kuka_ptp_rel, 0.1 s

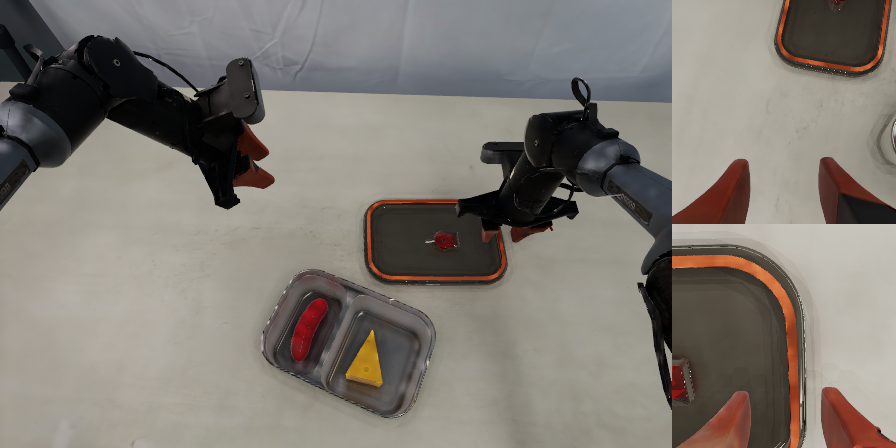R joints 8 124 -89 0 61 8, 413 -239 42, 0 -2 -100, 1 -100 2, 39. L joints -10 109 -91 -35 63 79, 415 117 186, 20 -53 -83, -96 -27 -6, 37. Camera 64 2 648, 50 2 -86, 5 -100 0

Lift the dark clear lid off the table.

R: PTP_REL {A1 0.02, A2 0.37, A3 0.32, A4 -0.01, A5 -0.68, A6 0.04}
R: GRIP(38.1)
L: GRIP(37.8)
